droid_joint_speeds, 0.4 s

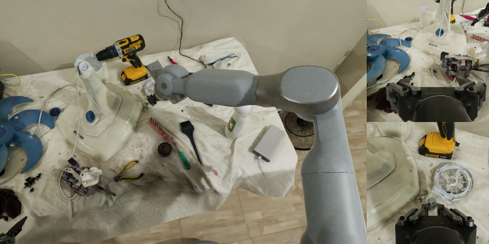R joints -144 -79 90 72 140 -34 30, 666 39 62, 44 21 -87, 43 -90 0, 18. L joints 143 -52 -113 -120 -52 34 51, 299 475 165, 75 -28 -60, -36 -93 -1, 102. Camera 95 33 846, 50 -10 -86, -19 -98 0

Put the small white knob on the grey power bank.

[0.10, 0.20, -0.03, 0.36, 0.08, 0.11, 0.14, 0.96, 0.00, 0.00, 0.00, 0.00, 0.00, 0.00, 0.00, 0.00]
